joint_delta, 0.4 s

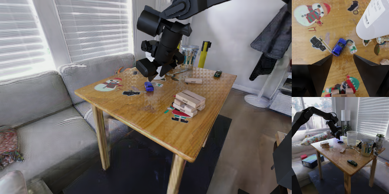R joints 14 139 123 -54 15 27, 545 90 61, 38 -17 -91, -29 -96 7, 54. Camera 306 515 264, 48 -71 -52, -83 -56 0

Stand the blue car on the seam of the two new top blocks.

R516564588483577675501
